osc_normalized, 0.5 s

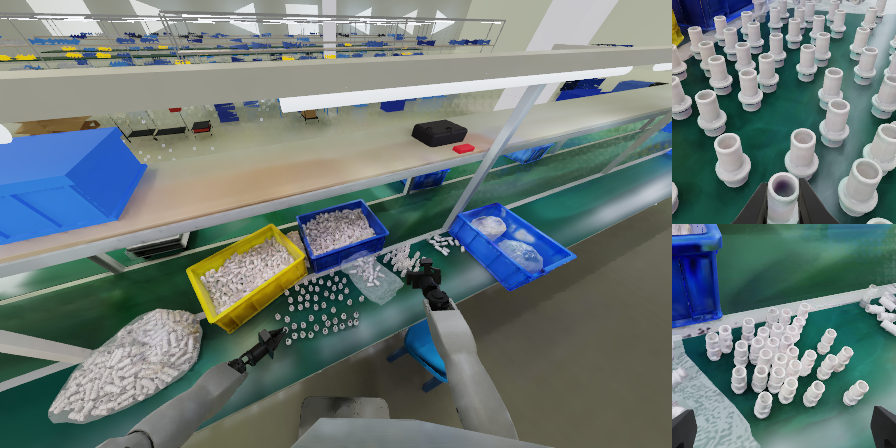R 600 -311 228, 89 -9 -44, -1 -99 17, 89. L 389 293 41, 71 -64 -28, -67 -74 -1, 16. Base. Camera 157 61 981, 69 0 -72, 1 -100 1

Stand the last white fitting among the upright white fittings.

[0.000, 0.000, 0.000, 0.000, 0.000, 0.000, -0.98, -0.008, -0.008, -0.011, 0.000, 0.005, -0.001, 0.34, 0.000, 0.000, 0.000]
